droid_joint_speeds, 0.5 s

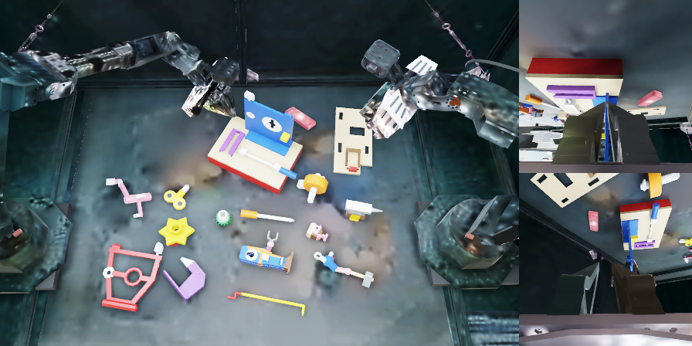R joints -40 -35 40 0 45 -1, 192 -236 231, 40 48 -78, -78 62 -2, 15. L joints 49 34 -5 -51 61 101, 292 30 74, -34 -62 -71, 88 -47 -2, 0. Camera -313 -21 961, 45 -1 -89, -1 -100 1

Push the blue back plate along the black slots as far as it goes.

[0.00, 0.00, 0.00, 0.00, 0.00, 0.00, 0.74, -0.04, 0.04, -0.01, -0.02, -0.05, 0.00, 1.00]
